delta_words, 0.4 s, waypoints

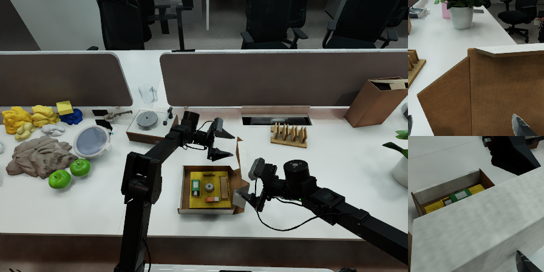R 127 636 343, -75 50 43, 50 0 87, 80. L 93 637 506, 97 20 -15, -15 0 -99, 79. Camera 819, -1 75 66, 100 2 0

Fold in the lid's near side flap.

R close 1 L right 32 down 1 away 4 tipaway 0 open 2
